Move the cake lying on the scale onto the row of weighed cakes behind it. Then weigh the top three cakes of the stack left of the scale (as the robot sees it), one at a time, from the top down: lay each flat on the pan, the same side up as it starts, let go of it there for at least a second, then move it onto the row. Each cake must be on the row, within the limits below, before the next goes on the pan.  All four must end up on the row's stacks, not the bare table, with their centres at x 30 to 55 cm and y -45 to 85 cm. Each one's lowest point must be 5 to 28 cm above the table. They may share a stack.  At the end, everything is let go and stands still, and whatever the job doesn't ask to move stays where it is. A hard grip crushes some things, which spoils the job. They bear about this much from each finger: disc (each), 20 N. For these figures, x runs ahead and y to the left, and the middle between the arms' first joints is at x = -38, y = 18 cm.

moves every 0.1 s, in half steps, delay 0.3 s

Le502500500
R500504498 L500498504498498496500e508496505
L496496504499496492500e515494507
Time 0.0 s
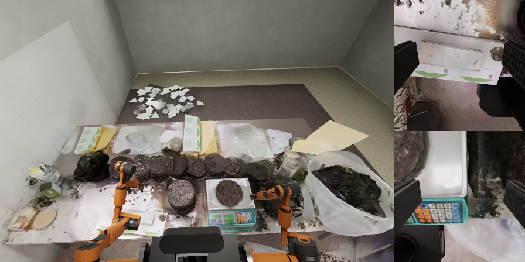C547 R590786365497596528600503499072e612769303 L390783378500600501600500504072e386756326

L494496504497494490500e521494510
L498500502495492486500e527490514
L502502500494492479500e535488515
L506506494492494475500e539486517
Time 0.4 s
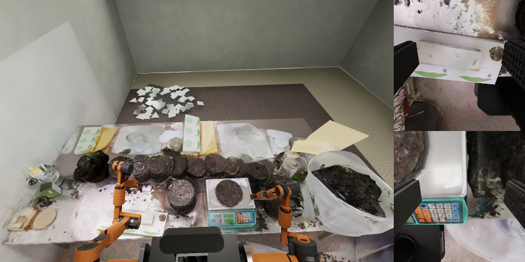C547 R590786365497596528600503499072e612769303 L388783378505600499600495506072e389755326

L517508489492494473500e543484517
L529512484491496467500e549482518
L544516479489500463500e553478518
L560516475489502459500e557476516
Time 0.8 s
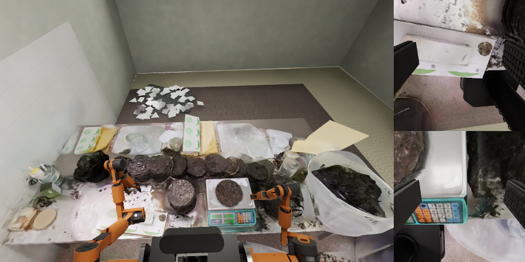C547 R590786365497596528600503499072e612769303 L388785377523597494597478511072e396753329

L579514470491504455500e559476517
L593508469492506451500e561474515
L605502466494508449500e561470515
L613494467496510450500e563468511
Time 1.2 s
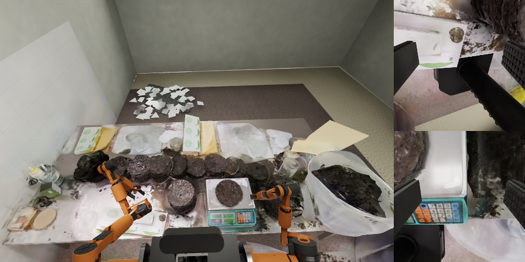C547 R590786365497596528600503499072e612769303 L398789372548587488588453511072e406749332

L621486465498512450500e561468511
L621476467500512450500e560468507
L617468467502512452500e554468506
L611464470503512456500e552468504
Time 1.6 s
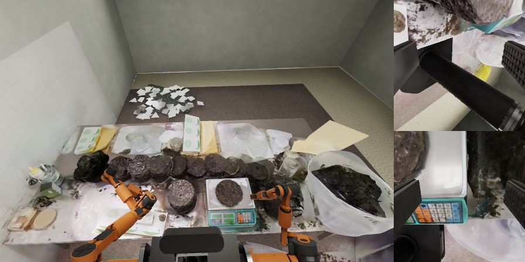C547 R590786365497596528600503499072e612769303 L424790363579558480561421507072e420743335

L600462474503510460500e546470504
L584462474503508466500e538474503
L568466479502508472500e530478500
L549472486504506480500e522484502
